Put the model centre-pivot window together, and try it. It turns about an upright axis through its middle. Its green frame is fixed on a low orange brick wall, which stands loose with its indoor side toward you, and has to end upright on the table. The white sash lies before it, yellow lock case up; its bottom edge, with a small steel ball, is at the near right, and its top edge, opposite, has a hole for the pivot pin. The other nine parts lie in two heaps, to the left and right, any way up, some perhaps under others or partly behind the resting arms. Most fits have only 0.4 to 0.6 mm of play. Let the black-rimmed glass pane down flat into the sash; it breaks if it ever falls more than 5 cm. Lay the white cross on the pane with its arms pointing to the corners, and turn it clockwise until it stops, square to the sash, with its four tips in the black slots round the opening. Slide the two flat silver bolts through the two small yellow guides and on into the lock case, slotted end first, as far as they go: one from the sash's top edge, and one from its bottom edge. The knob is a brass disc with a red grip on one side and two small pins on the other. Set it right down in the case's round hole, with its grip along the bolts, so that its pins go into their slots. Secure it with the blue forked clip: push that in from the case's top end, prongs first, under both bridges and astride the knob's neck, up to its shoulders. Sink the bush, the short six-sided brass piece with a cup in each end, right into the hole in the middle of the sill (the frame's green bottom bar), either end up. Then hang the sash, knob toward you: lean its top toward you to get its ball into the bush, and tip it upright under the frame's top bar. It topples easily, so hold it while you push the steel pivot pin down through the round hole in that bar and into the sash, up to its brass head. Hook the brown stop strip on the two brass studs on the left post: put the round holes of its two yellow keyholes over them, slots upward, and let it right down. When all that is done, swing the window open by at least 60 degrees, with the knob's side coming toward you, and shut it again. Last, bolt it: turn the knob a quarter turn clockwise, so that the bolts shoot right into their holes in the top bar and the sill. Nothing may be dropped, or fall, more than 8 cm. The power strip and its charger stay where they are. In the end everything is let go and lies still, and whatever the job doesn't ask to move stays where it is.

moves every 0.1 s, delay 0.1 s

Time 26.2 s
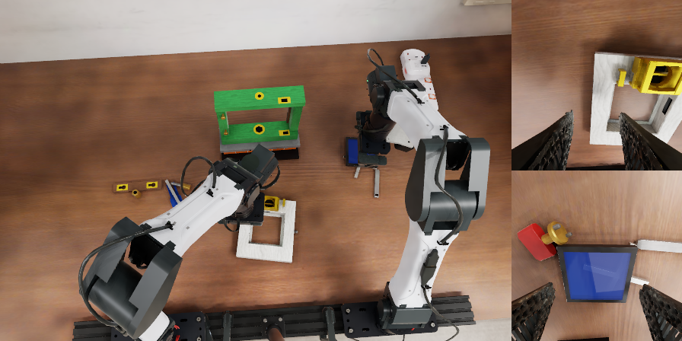C569 R569720350499600500494500400090 L492715304502600501600499494048

R499517496499500498500
R499516496
R500515494497500498500
R500515492497500498500
R500514492497500498500
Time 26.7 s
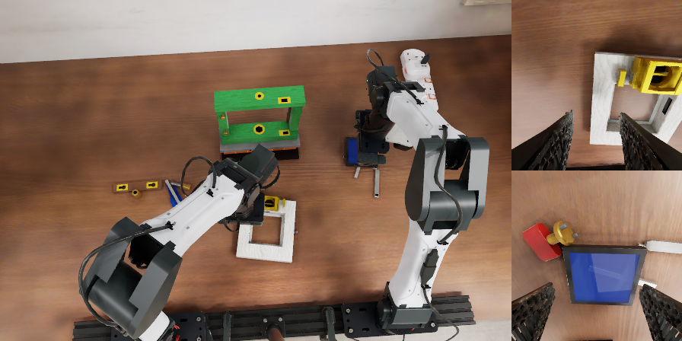C569 R569721352499600502494502400090 L492715304501600501600499494048

R500514492497500498500
R500514491496500498500
R501512493497501498500
R500508495
R500503498
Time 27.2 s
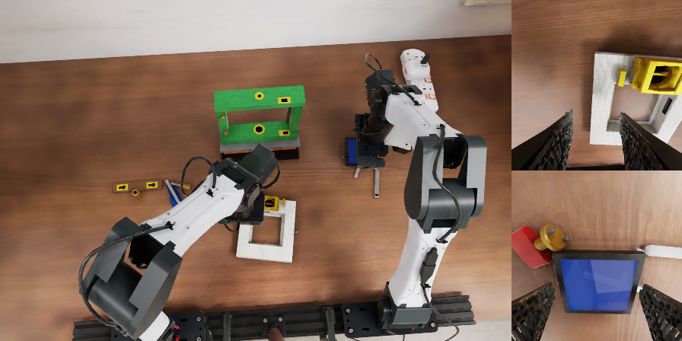C569 R569724350500600500494500400090 L492715304501600501600499494048

hold
R499500500500500500491
R499500500500500500491
R499500500500500500482
R499500500500500500482
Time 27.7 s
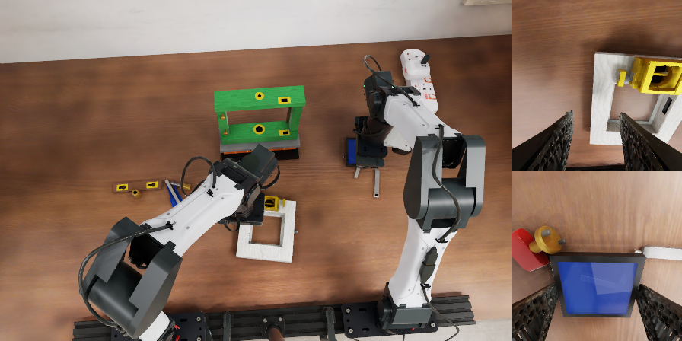C569 R570725350501600500493500400082 L492715304501600501600499494048

R499500500500499500482
R499500500500499500491
R499500500500499500491
R499500500500499500491
hold
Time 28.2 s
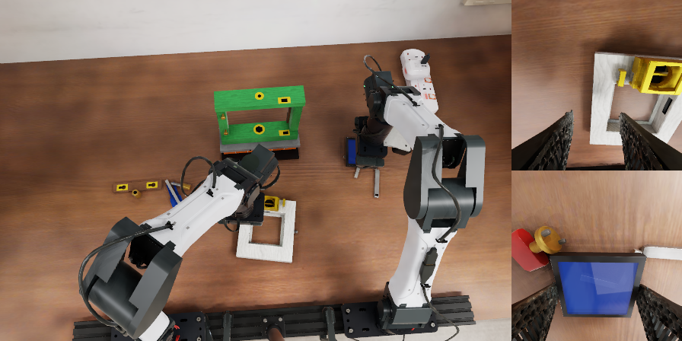C569 R570725350501600500493500400081 L492715304501600501600499494048

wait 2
R499485504502500501490 L487499498502499501500
R499471507503500501490 L474498497503499501500
R499462512506500501490 L470494497504499501500
R492465507507494501490 L470483506509499499500
R485469498507489501490 L467478510512500499500
R481473489506486501490 L465479510512500500500
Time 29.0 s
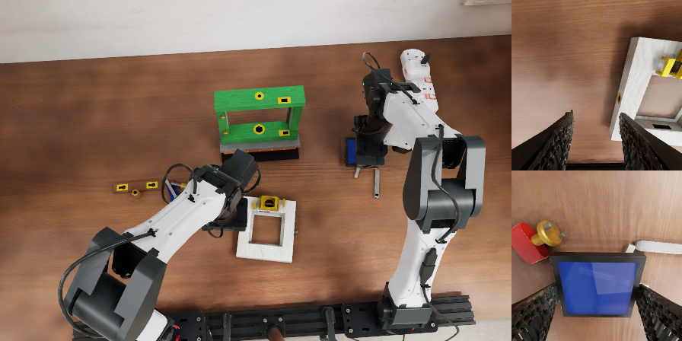C569 R568722349501600498496498400081 L481715300500600499600500498048

R480475484505484501490 L464479510513500500500
R480477484504484501490 L462480510512501501500
R481476488505484501490 L463480509511501501500
R480475488506483502490 L463479509511501501500
R479475487506483502490 L462479508511501501500
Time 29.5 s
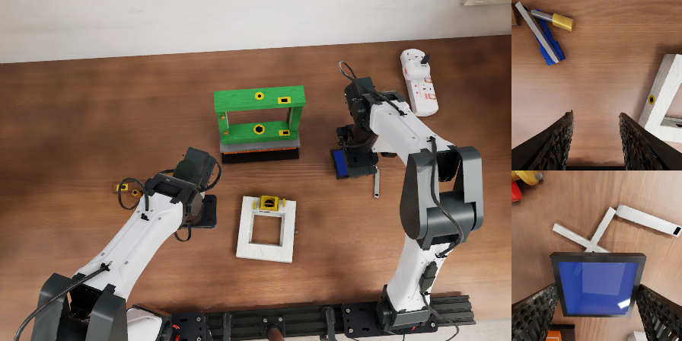C569 R559719341501600497515497401081 L467710302501600510600499503048

R481476488506484502490 L465481507511501501500
R480478488506484502490 L465480507511502501500
R479480487505484502490 L465479508511502501500
R479481487505484502490 L465478510511502501500
R479482487504484502490 L466477510511503501500
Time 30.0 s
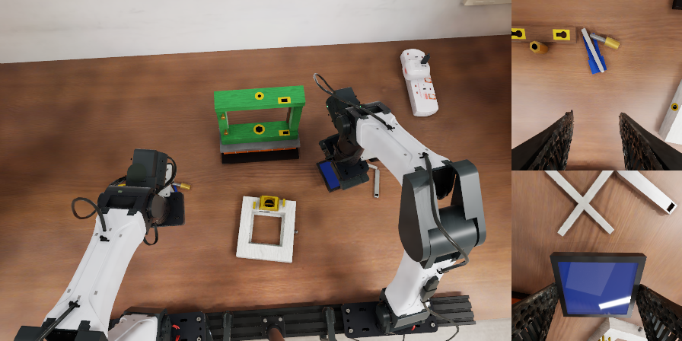C569 R550716332501600497539497408081 L449703304499598521600500508048

R481483487504485502490 L467475511512503501500
R480483487504485502490 L466471514513503501500
R487484492504489502490 L478474514512504501500
R482484488504487503490 L491477515510505501500
R477485482503483503490 L500480515509505501500
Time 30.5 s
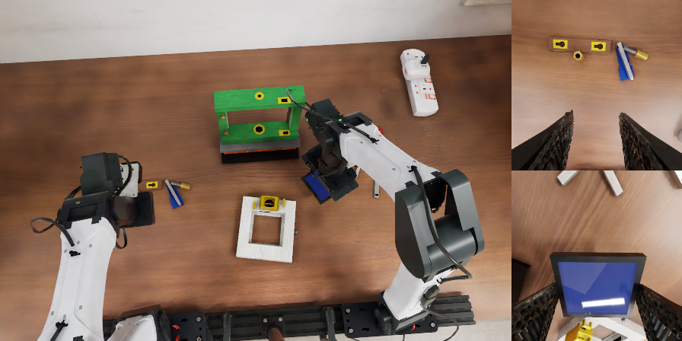C569 R542715326502600497557497418081 L435699304497596527599500511048

R480485486504486503490 L500480514509503501500
R478484486504484504490 L500481514509502501500
R476484483504482504490 L500481514509502501500
R469484478504478504490 L500484511507501500500
R466485476504477504490 L500491506503501500500
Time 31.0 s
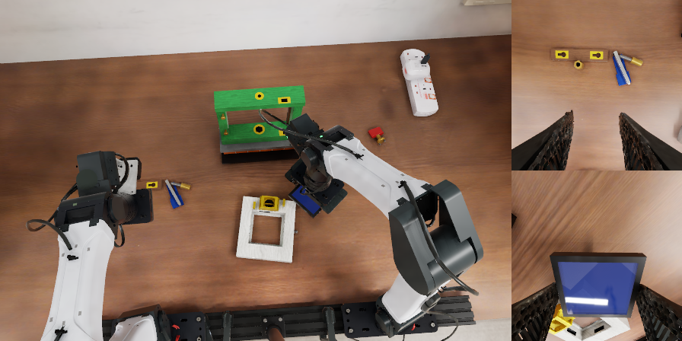C569 R532714317503600497574496433081 L435696306497594533600500508048

R466487477504477505490 L500497503
R467488477503477505490
R467489477503477505490
R466489476503477505490
R468489478503478505490
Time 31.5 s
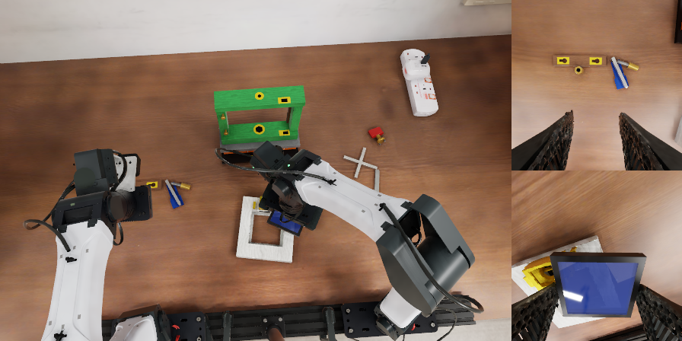C569 R518714305502600498592497461081 L435694308498594535600500507048

R472490481502481505490
R476490486502484505490
R484490494502490505490
R486495498501493504490
R488499501501495504490
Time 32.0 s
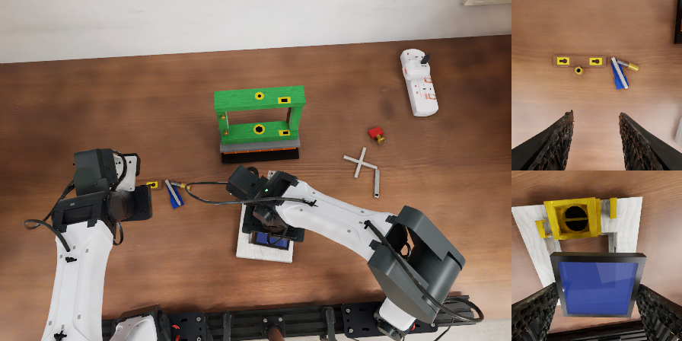C569 R510714297502600499599498484081 L435694308498594535600500507048

R487501501501495504490
R489503501500495503490
R493502500500496502490
R495502502500498502490
R497502504
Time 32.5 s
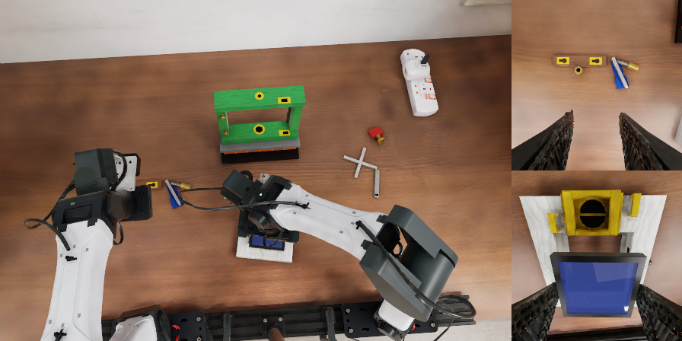C569 R507716296500600500599500490081 L435694308498594535600500507048

R499504505
R501505505
R501503504
R501500503
R501498503
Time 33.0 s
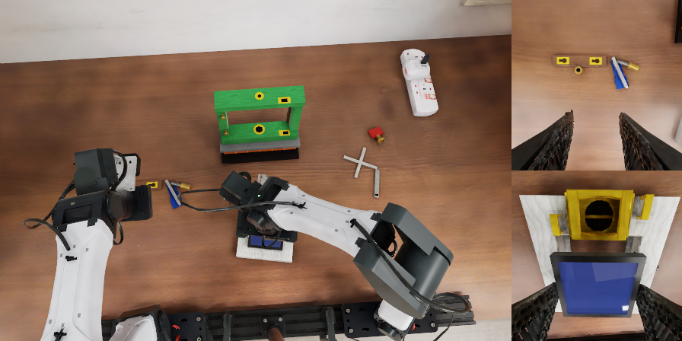C569 R506718297500600501600500491081 L435694308498594535600500507048

R500498504
R500498504
R500498504
R500498503
R500498503
R499498501
R499498500
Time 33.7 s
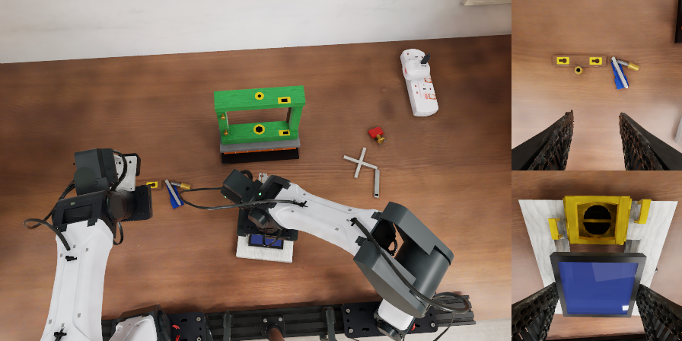C569 R506718298500600501600500491081 L435694308498594535600500507048

R499498500
R499498500
R499498500
R499498500
R499498500
R499498500
R499498500
R499498500
R500500503
R500501506502500501490
R500501506
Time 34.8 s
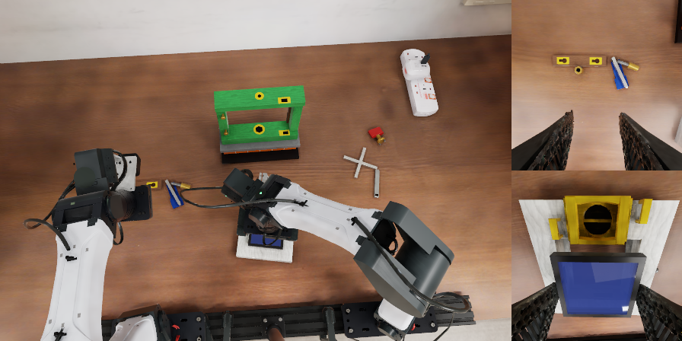C569 R506718298498600500600502491081 L435694308498594535600500507048

R502503505
R503504506
R503504505
R503504503
R502504502
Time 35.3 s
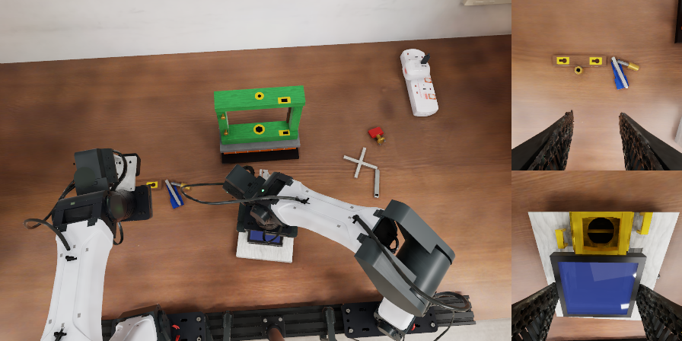C569 R506718300497600502599503490081 L435694308498594535600500507048

R502504501
R502504501
R502504501
R502504501
R502503501
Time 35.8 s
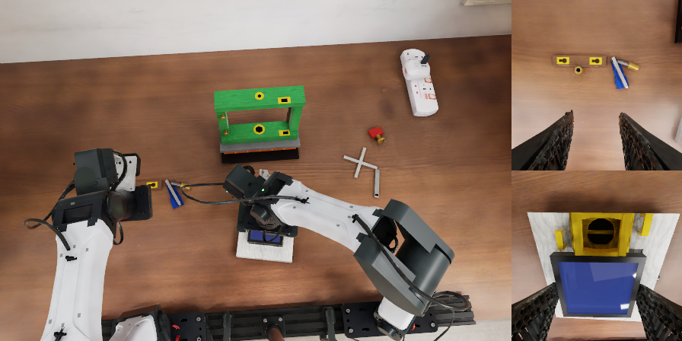C569 R506719300497600501600503491081 L435694308498594535600500507048

hold
hold
hold
R501502501
R501503500
R502503500
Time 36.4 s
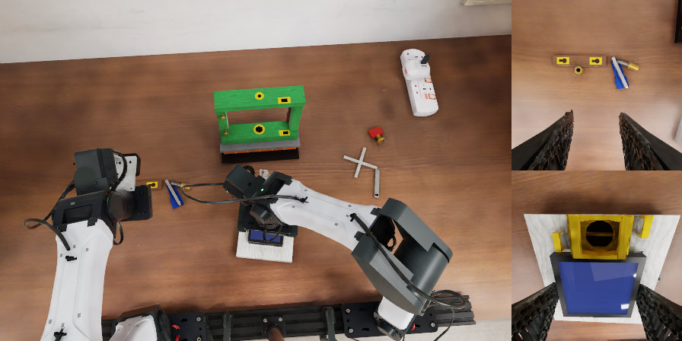C569 R506719300498600502600503491081 L435694308498594535600500507048

R502503499
R502502499
R502502499
R502502499
R502502499
R502502499
R502501499
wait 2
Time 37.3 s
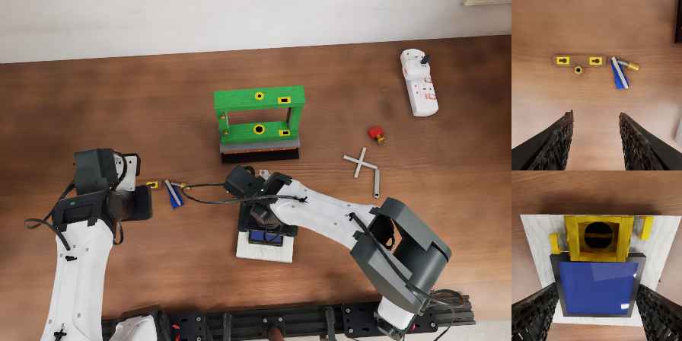C569 R506720300498600502600502491081 L435694308498594535600500507048

hold
hold
R500500499
R499500498499500500490
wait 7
R498499499
R498499500
R498499500
R498498500
R498498500
R498498501
R496498500
R495498499
R496498500
R496498500
R496498500
R496498500
R496498501
R497498500
R498499499
hold
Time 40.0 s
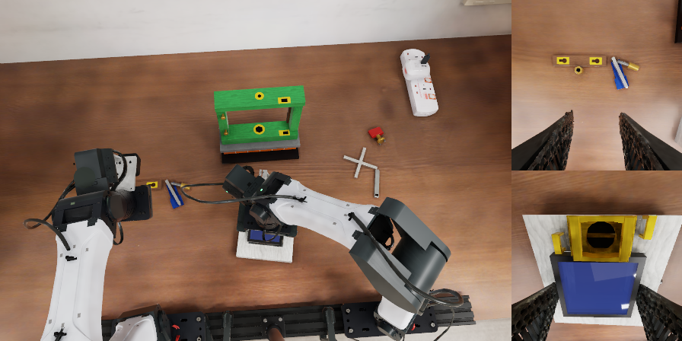C569 R506720300497600501599503490081 L435694308498594535600500507048

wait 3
R502501501501499499490
R503501501
R503501501
R503501501
R503501501
R503501501
R503501501
R504501500
R504501500
R504501500
R504501500
R503501499
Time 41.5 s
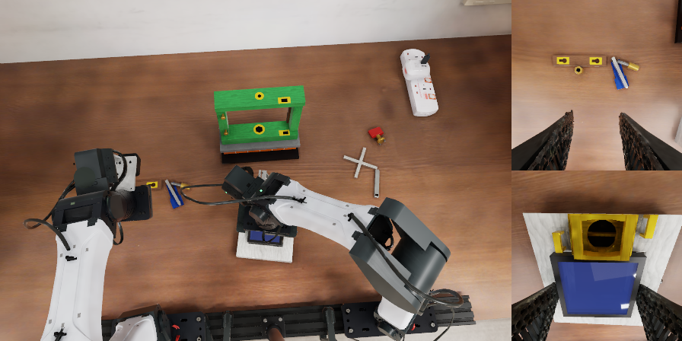C569 R506720300498600502600502491081 L435694308498594535600500507048

R503501499
R503501499
hold
hold
hold
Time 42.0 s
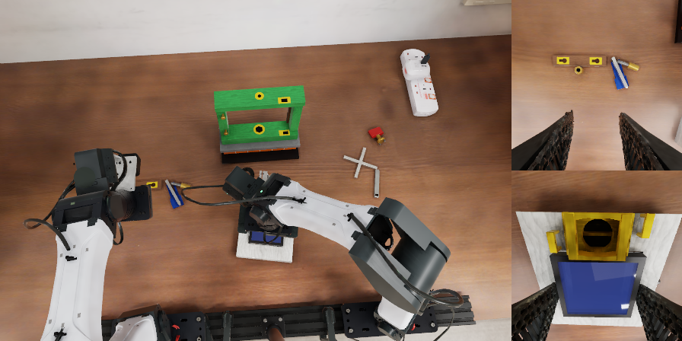C569 R506720300499600502600501491081 L435694308498594535600500507048

hold
R499498501
R499498502500501501490
R499498503
R498498502
R498498502
R498498501
R498498502
R498498502
R498498501
R498498501
R498498501
R498498501
R498498501
R498498501
R498498501
R494490501
R490481501501500502490
R488480500
R489482497501500502490
R494491496
R495498496
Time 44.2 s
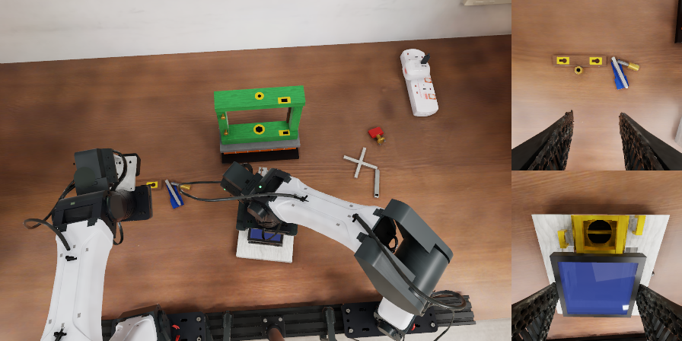C569 R506716300499600501600501490081 L435694308498594535600500507048

R497502497
R500505496499499500490
R501507495
R502509495
R502509494
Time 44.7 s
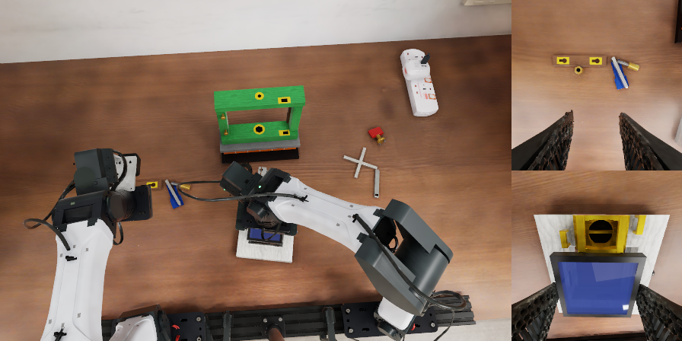C569 R506716300499600501599501490081 L435694308498594535600500507048

R503508493
R503507494
R502507494
R502507494
R502507494
R502505495
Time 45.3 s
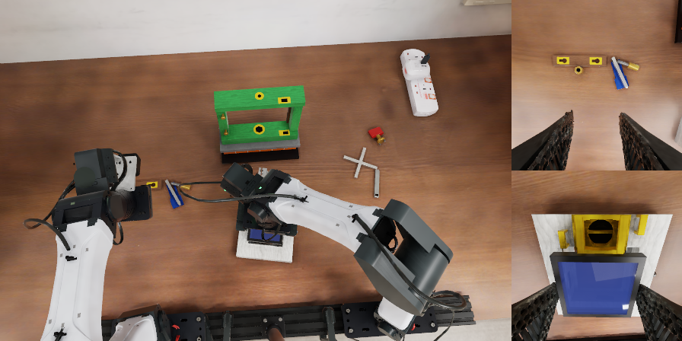C569 R506717300499600501599501490081 L435694308498594535600500507048

R501503497
R500502498
R500502498
R500502499
hold
hold
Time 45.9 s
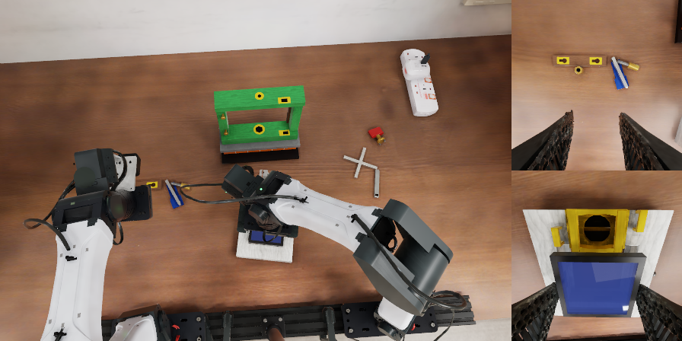C569 R506718299499600500600501490081 L435694308498594535600500507048

hold
R500504500
R500506501
R500508501
R501507501
R502506500
R502505500
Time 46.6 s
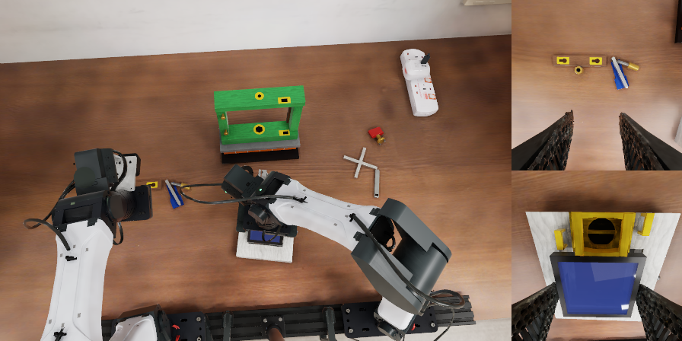C569 R506719300498600501600502491081 L435694308498594535600500507048

R502504500
R502504500
R502503500
R501502500
hold
hold
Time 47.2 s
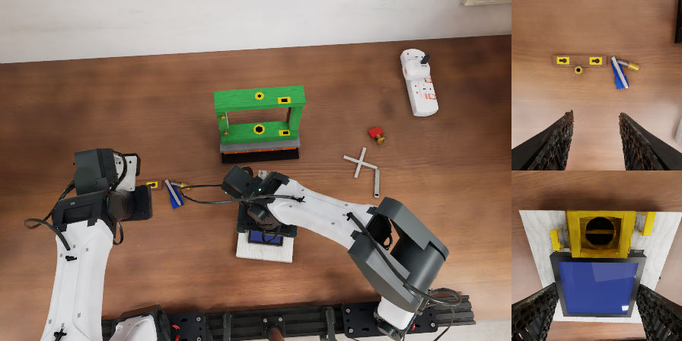C569 R506720300499600500600501491081 L435694308498594535600500507048

hold
hold
R501500501
R501500502
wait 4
R501500502
R501501502
R501500502
hold
hold
hold
R500500500500500499514
R500500500500500499510
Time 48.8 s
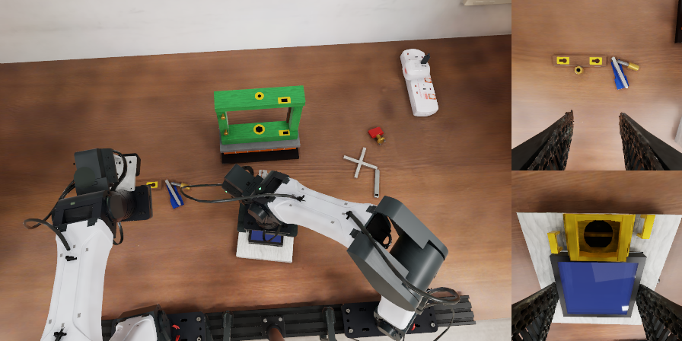C569 R506720300499600500600501491081 L435694308498594535600500507048

R500500500500500500508
hold
hold
hold
R500495500
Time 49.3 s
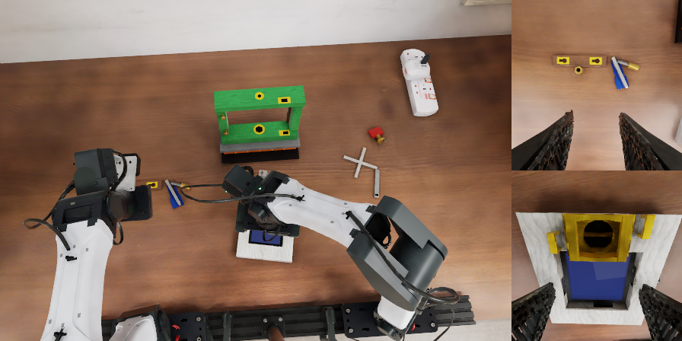C569 R506720300500600500600500491089 L435694308498594535600500507048

R501491499
R500487500
R498483501
R495483504
R493484506503500504500
R493485506503500504500
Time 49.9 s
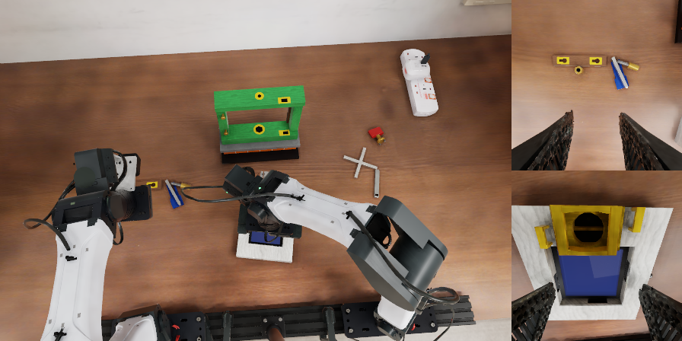C569 R508720299502600498600497491089 L435694308498594535600500507048

R493486505502500504500
R493486505503500504500
R493486505503500504500
R494488504502500503500
R496491503
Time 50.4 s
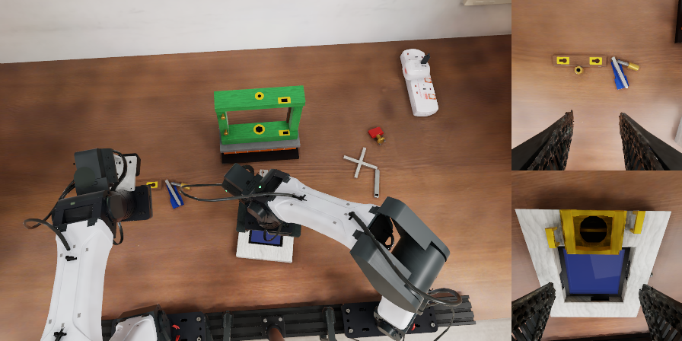C569 R507718299501600499600499491089 L435694308498594535600500507048

R498496501
hold
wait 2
R514498504499505499491
R529496509498511498491
R531496509498512498482
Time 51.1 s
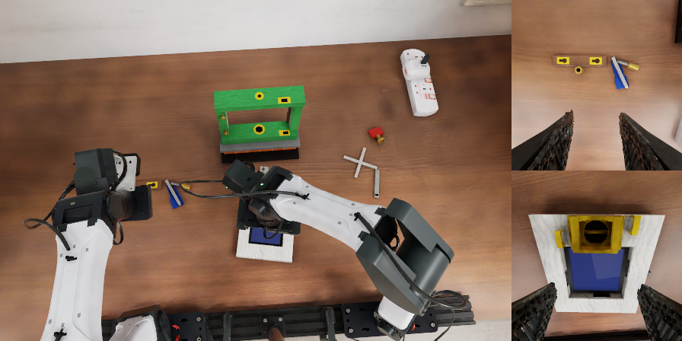C569 R508715301499600500599501489084 L435694308498594535600500507048

R533490517500515499482
R535485523500518500482
R539484527500520500482
R535485526501520500485
R527488522501517501492
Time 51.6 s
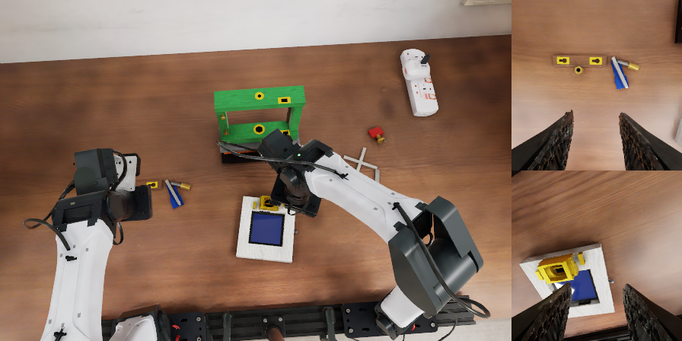C569 R523708311499600500594501466051 L435694308498594535600500507048

R528494521499516500500
R531499522498517499500
R528502520498516499500
R528504520498516499500
R530506520498517499500
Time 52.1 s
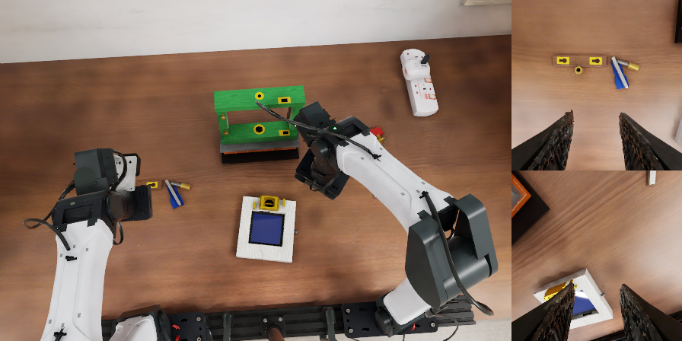C569 R535704320498600501585502448046 L435694308498594535600500507048

R528508519497516499500
R528513520497516499500
R529516522498516499500
R528517520498516499500
R529518522498516499500
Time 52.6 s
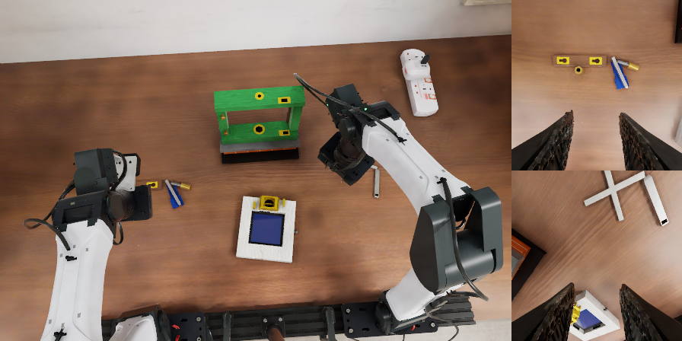C569 R549704330498600502571503429046 L435694308498594535600500507048

R529519524498517500500
R528520523498516500500
R528522521498516500500
R525522520498515500500
R523522519498514500500
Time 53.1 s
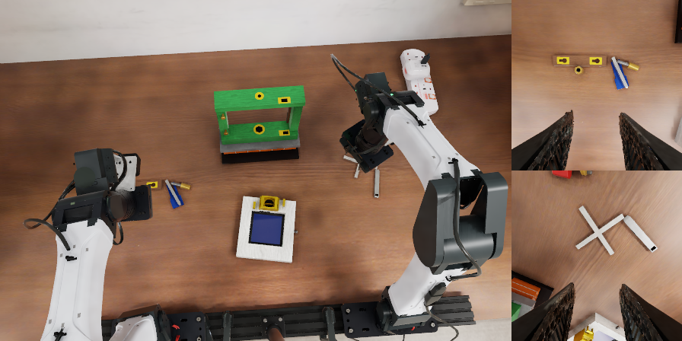C569 R561707338498600503554504416046 L435694308498594535600500507048

R517520514497511500500
R511522510497509500500
R507524507497507500500
R505526505497505500500
R504525503497504500500
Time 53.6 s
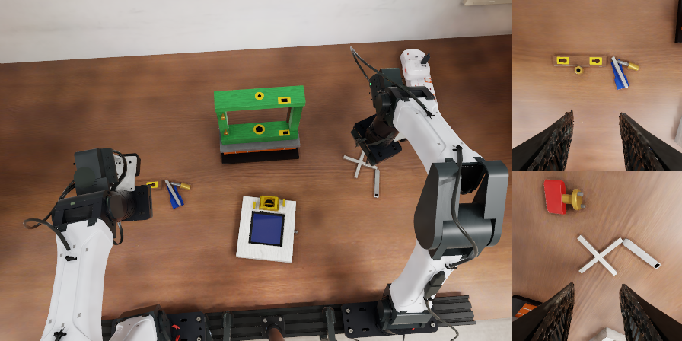C569 R567710343498600504545504411046 L435694308498594535600500507048

R504523501497504500500
R503524499496503500500
R502526497496503500500
R501528495495502500500
R500527492494502499500
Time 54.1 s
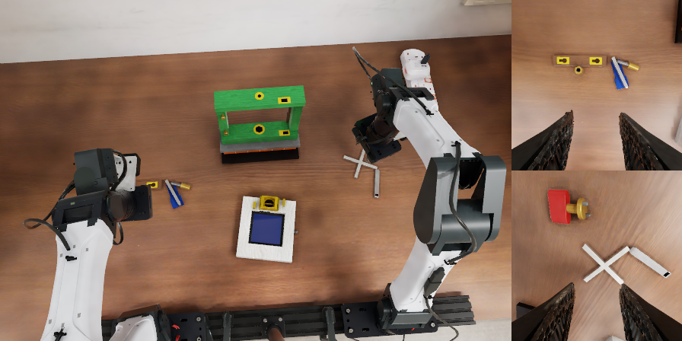C569 R568713346498600506543507410046 L435694308498594535600500507048

R500526490493502499500
R500524489494502499500
R500523490494502499500
R501522489494502499500
R500521489494502499500
